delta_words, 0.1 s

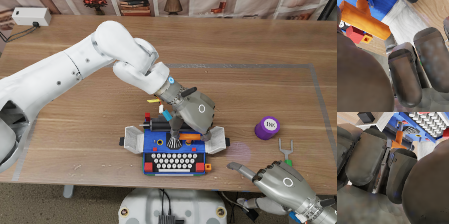R 180 644 107, -40 88 27, 28 40 -87, 77, tips -75 -120 231, -71 -213 232, -30 -138 134, -6 -138 134, 8 -149 123. L 55 651 247, -9 99 12, 100 9 -3, 57, tips -72 133 223, -73 204 224, -35 150 122, -17 156 123, 5 158 114. Camera 778, -1 90 44, 100 1 0

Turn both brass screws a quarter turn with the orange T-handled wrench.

R open 3t500500500i500501500m500500500 L right 2 away 5 cw 9 close 14t500500500l500500500
